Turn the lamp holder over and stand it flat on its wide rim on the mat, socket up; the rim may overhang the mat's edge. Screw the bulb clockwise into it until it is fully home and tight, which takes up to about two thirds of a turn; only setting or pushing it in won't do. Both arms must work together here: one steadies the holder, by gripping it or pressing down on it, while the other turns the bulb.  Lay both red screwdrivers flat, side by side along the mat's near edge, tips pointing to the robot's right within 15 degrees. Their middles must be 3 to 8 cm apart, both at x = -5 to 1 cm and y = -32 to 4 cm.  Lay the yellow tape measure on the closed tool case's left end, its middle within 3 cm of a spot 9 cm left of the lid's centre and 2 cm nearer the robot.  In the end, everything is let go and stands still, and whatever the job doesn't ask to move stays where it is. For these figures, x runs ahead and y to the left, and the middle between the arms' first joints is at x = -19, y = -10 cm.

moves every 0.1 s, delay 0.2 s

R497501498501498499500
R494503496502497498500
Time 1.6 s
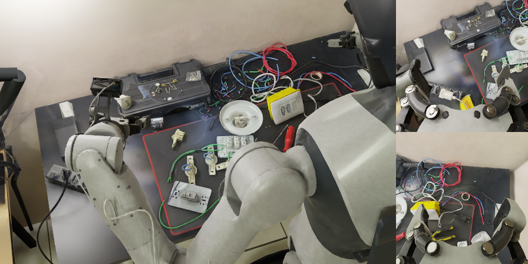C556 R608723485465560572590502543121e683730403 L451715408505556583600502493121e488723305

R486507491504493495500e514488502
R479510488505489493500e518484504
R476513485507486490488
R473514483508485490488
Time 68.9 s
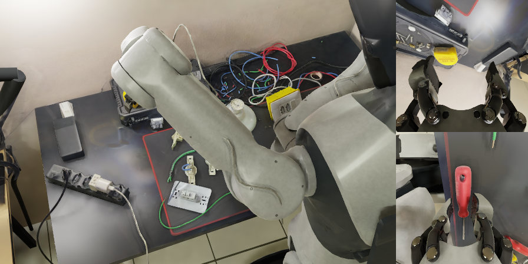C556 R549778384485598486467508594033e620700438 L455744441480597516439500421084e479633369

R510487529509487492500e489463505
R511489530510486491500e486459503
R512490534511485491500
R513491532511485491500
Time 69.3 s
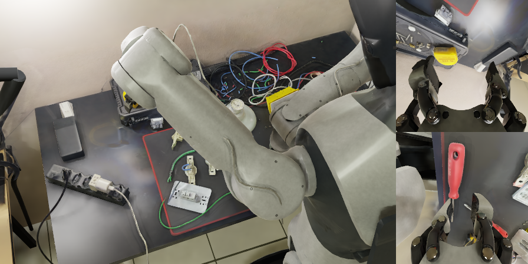C556 R555773394500600496448503585033e617688439 L455744441480597516439500421084e479633369

R513491532510486492500e492464498
R513491531509485493500e493460498
R513490536508483495500
R515492536505482497500
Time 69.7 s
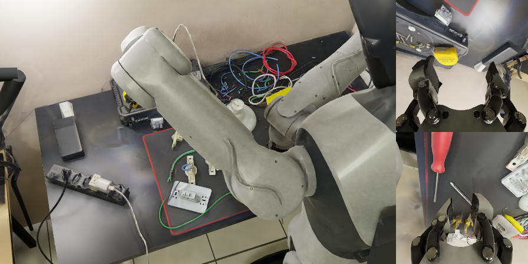C556 R560770405510599508432500574033e615677439 L455744441480597516439500421084e479633369

R516493537503483499500e519472505
R516494535501485500500e521472505
R512494527501490500500
R510495522501492500500
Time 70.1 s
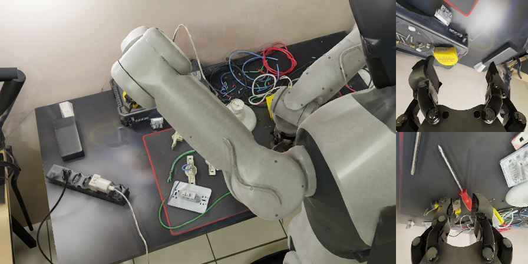C556 R566768419508599514415500552033e620667441 L455744441480597516439500421084e479633369

R509496519501491500500
R509497518501492500500
R507497515500494500500
R505498511500496500500
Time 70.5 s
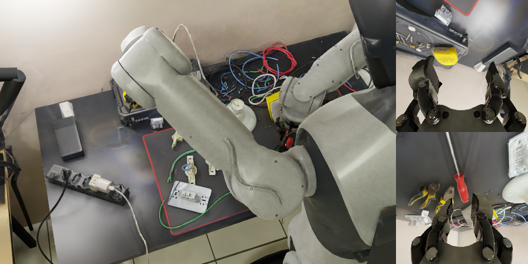C556 R569766425507598516409499541033e626664442 L455744441480597516439500421084e479633369

R504498509500497500500
R504498507500497500500
R503498508500497500500
R503498508500497500500
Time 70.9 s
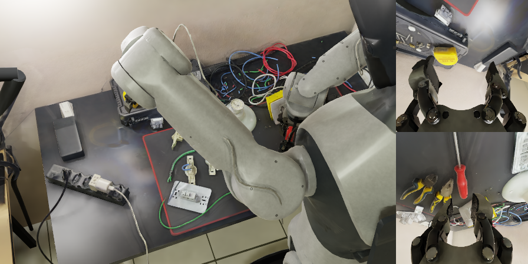C556 R571766428506599516407500536033e629663443 L455744441480597516439500421084e479633369

R503498508501498500500
R503498507501498500500
R502498504
R502499504
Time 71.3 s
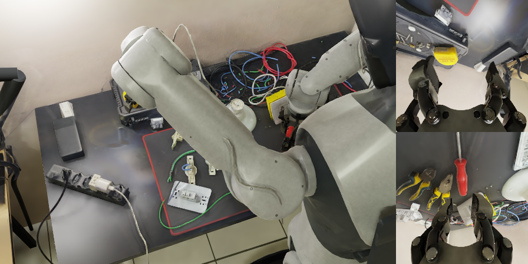C556 R571766430505598517405499532033e631663443 L455744441480597516439500421084e479633369

R501499503
R501499502
hold
hold
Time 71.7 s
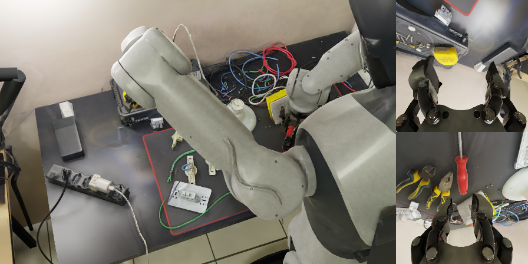C556 R572765431505598517405499532033e632663443 L455744441480597516439500421084e479633369

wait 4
R500504501
R500508503500499500500
R501518506
R502525509
R504529509499500499500
R504530509
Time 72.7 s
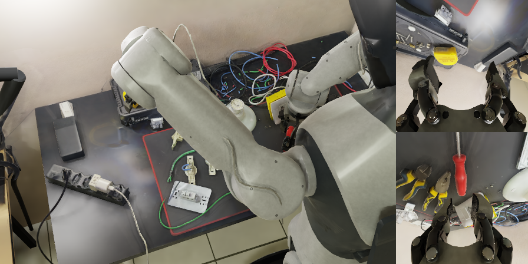C556 R572771434504598518405499531033e632666444 L455744441480597516439500421084e479633369

R502519504
R502514502
R500513502
R501512501e494500499
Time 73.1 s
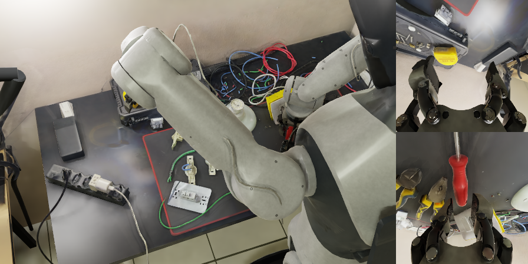C556 R573779437505598517405499531033e631672444 L455744441480597516439500421084e479633369

R500507499e493496498
R500502501501499500467
R499500501501499500467
R499500500500499500479
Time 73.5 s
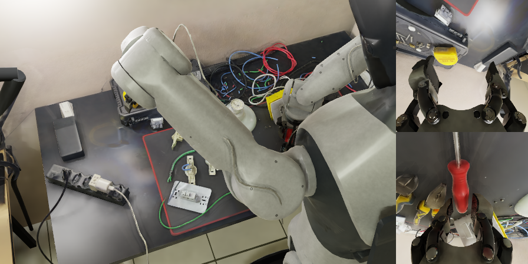C556 R573782437505598517405500531022e630673444 L455744441480597516439500421084e479633369

R499500500500500500479
R499500501500500500479
R500500500
hold
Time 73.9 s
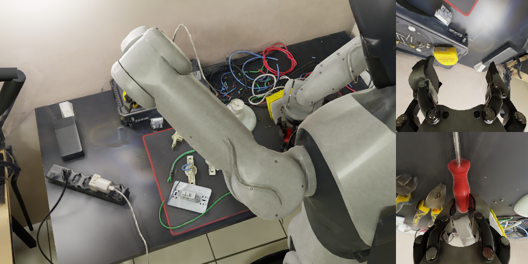C556 R573782437505598517405500530023e630671444 L455744441480597516439500421084e479633369

R500494500
R500487500
R499481501
R499479501
R500484501e500483498
R500490501e499485497
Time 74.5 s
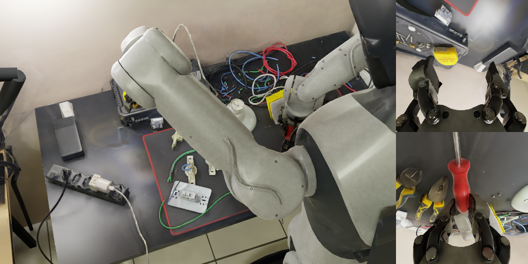C556 R573776436506598516405500530023e631668444 L455744441480597516439500421084e479633369

R500496501
hold
hold
hold
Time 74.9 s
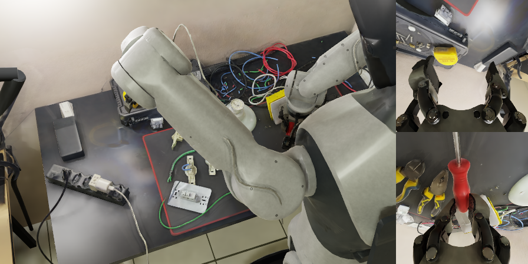C556 R573774437505598517405500530023e630665443 L455744441480597516439500421084e479633369

R498500498500498500490
R497500496500496500490
R495500492500490500490
R492500488500486500490
R490500485499483500490
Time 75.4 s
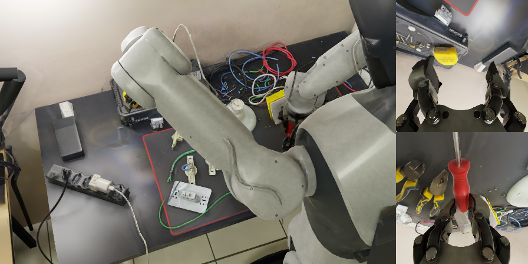C556 R571774435504598518402500521023e629664443 L455744441480597516439500421084e479633369

R488500483499481500490e487492495
R488501484499480500490e484489493
R488500487501479500490
R488500490501480500490
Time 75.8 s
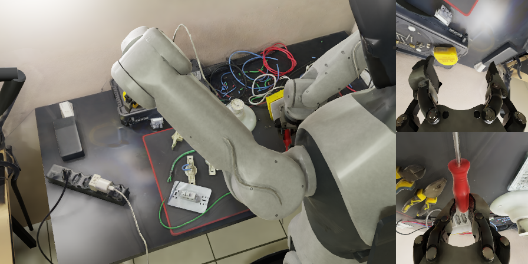C556 R567774430499599517400499497023e626663442 L455744441480597516439500421084e479633369

R487500490500481500490e485490493
R487501490499481499490e482485490
R486499495501480499490
R486499494501481500490
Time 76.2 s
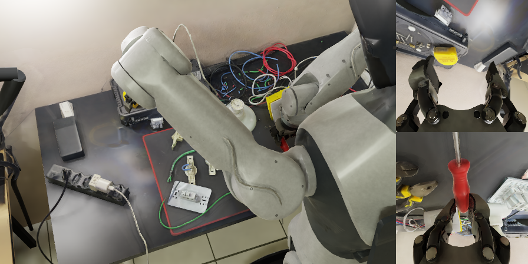C556 R561774426494599516405499469023e621660439 L455744441480597516439500421084e479633369

R487500491500481500490e480483485
R488501488500481500490e476479482
R489499490502480499490
R490500486501480499490
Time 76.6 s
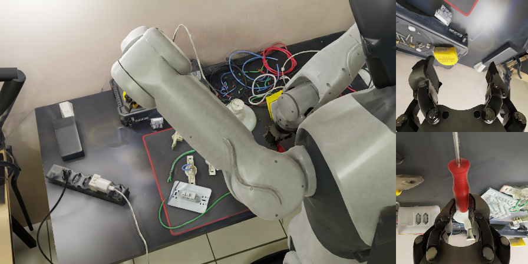C556 R555774422489599513418498443023e614655435 L455744441480597516439500421084e479633369

R489500484501480500490
R490501482501480500490
R491501480501480500490
R492501478500481500490
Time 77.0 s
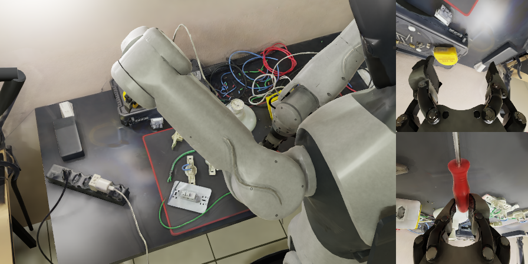C556 R551774415486598510437499422023e607652430 L455744441480597516439500421084e479633369

R492501478500481500490e494506498
R491501478500480500490e495509501
R490502476499481500490
R489501479500481500490
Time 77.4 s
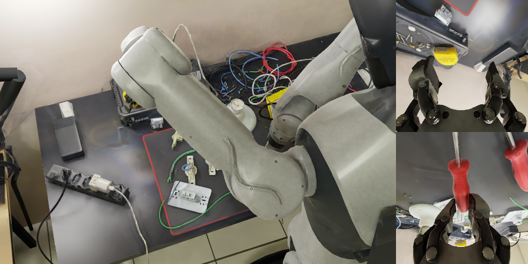C556 R547775406483598507462500407023e603651427 L455744441480597516439500421084e479633369

R489501482500480500490e492506497
R488501485500480500490e495510501
R488502483499482500490
R487502483500481500490
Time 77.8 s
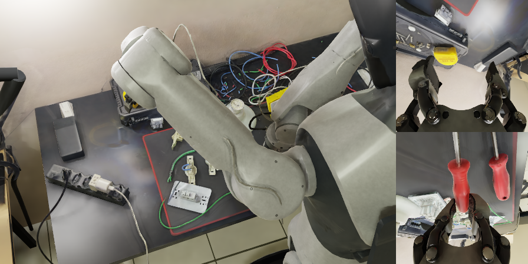C556 R542775398483598501494500400023e599653425 L455744441480597516439500421084e479633369

R488502484500480500490e493510498
R489504488501483500490e496516504
R491506487499488500490
R494505491499493500490
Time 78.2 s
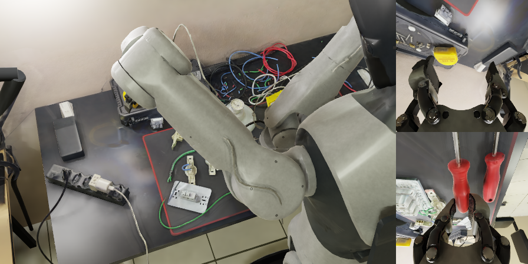C556 R538776393483599498518501402023e597656424 L455744441480597516439500421084e479633369

R497506495499496500490e502516507
R498508498500497500490e505521512
R498508496
R498506496499499500490
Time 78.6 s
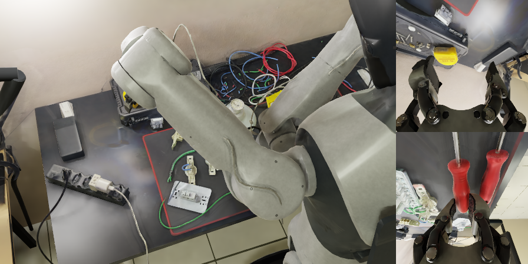C556 R537779391484599496526500404023e596661425 L455744441480597516439500421084e479633369

R499504498
R499504499e505514508
R500506499e506516509
R500505498
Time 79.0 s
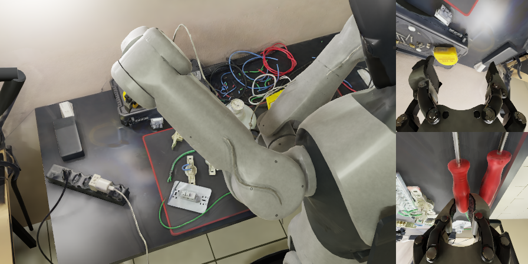C556 R536781390484599496528501404023e597665427 L455744441480597516439500421084e479633369

R500503499499501500514
R499502501500501501509
R499501501500500501507
hold
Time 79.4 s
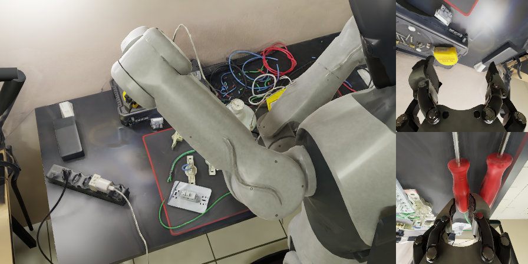C556 R536782390483598495527500404031e598668428 L455744441480597516439500421084e479633369

hold
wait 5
R500496500
R500491500
R501478505
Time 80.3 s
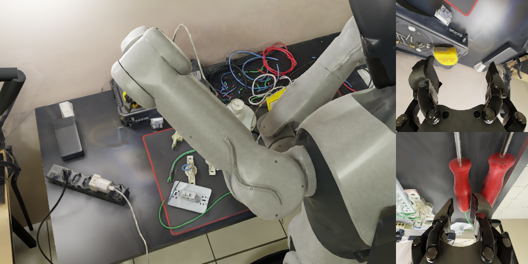C556 R536782390483598495528500404031e599667429 L455744441480597516439500421084e479633369

R502469509
R502459518500501500506
R503453524500501500506
R503457526501501501533
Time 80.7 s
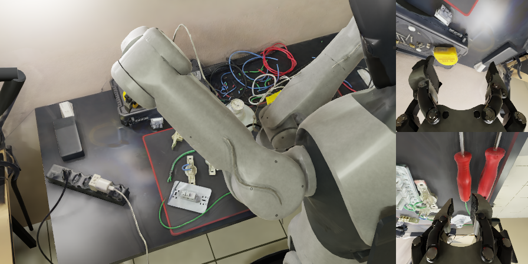C556 R538769394484599494528498404034e604660430 L455744441480597516439500421084e479633369

R503464523501501501530
R502477515501500500539
R500486509501500500524
R500494503500500500513
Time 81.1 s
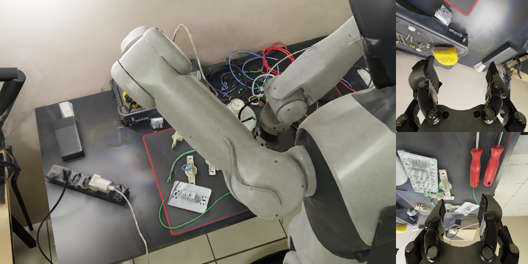C556 R539757401483598495527499404072e610653432 L455744441480597516439500421084e479633369

R500497502
hold
hold
hold
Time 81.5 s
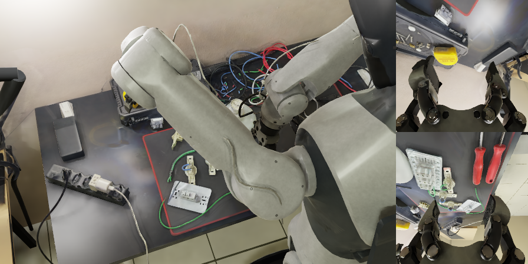C556 R539756401483598495527499404085e612651432 L455744441480597516439500421084e479633369

hold
hold
hold
hold
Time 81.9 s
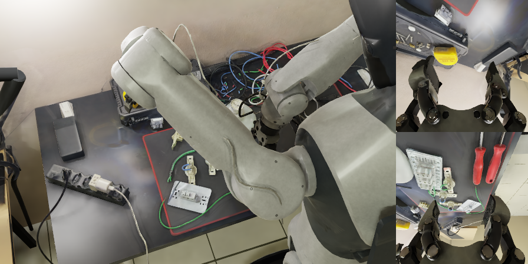C556 R539756402483598495527499404085e612651432 L455744441480597516439500421084e479633369

hold
hold
hold
hold
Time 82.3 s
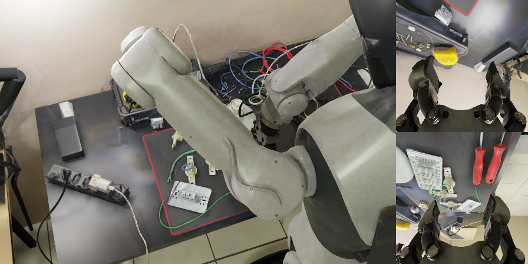C556 R539756402483598495527499404085e612651432 L455744441480597516439500421084e479633369

hold
hold
hold
hold
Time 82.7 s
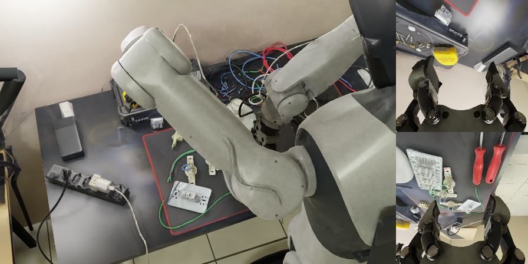C556 R539756401483598495527499404085e612651432 L455744441480597516439500421084e479633369

done
